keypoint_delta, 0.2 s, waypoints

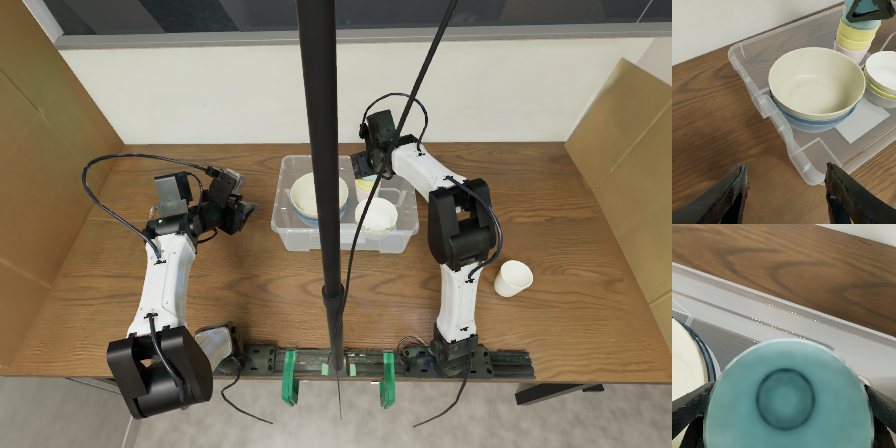R 79 717 690, -19 79 59, 95 0 30, 77. L -227 643 500, 48 52 70, 83 -1 -56, 45. Camera 882, -2 83 56, 100 2 0

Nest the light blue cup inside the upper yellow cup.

R502504500540499515462499490 L500500500504500497497500502
